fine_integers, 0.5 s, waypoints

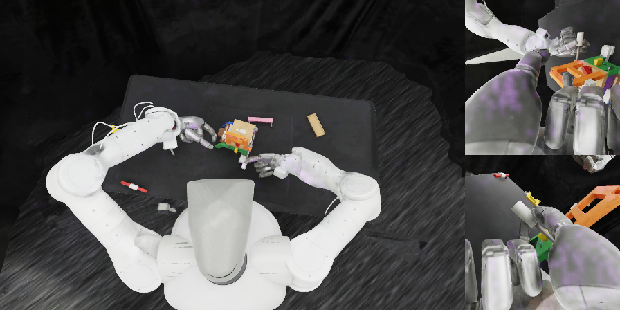R 375 -68 114, -20 97 16, -3 -17 99, 13, tips -41 -84 195, -40 -105 196, -24 -78 98, -3 -82 92, 18 -87 80. L 403 65 268, -54 -63 -56, 77 -10 -64, 37, tips -47 70 198, -46 116 198, -25 75 101, -5 78 96, 15 80 86. Camera 42 -27 1288, 30 1 -96, 2 -100 -1
37534,-6784,11374,2558,-19540,-23106,1350,-4055,-8443,19493,-4040,-10472,19554,-2361,-7799,9816,-262,-8159,9187,1753,-8665,8025,40302,6494,26800,-17914,-21097,14795,3678,-4674,7038,19805,-4603,11575,19824,-2542,7490,10056,-518,7760,9597,1522,8040,8579

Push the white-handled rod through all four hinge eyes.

38036,-6954,11412,2572,-19510,-23123,0,-4064,-8424,19503,-4039,-10468,19552,-2362,-7800,9815,-267,-8167,9178,1753,-8666,8024,40299,6490,26807,-17920,-21094,14796,3848,-4641,7122,19784,-4600,11566,19821,-2544,7492,10053,-518,7760,9597,1516,8051,8569
